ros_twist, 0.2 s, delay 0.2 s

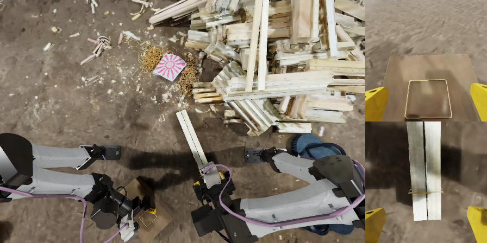R -95 -117 107, 24 9 -97, 39 -92 1, 93. L -259 149 93, -64 -62 -45, -69 72 -1, 94. Camera 47 -5 715, 16 1 -99, 2 -100 -1

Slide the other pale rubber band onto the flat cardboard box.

right_twist: {linear: {x: 0.000, y: 0.000, z: 0.000}, angular: {x: 0.00, y: 0.00, z: 0.00}}
right_gripper: {position: 0.094}
left_twist: {linear: {x: 0.253, y: -0.103, z: -0.005}, angular: {x: 0.26, y: -0.42, z: -0.21}}
left_gripper: {position: 0.094}
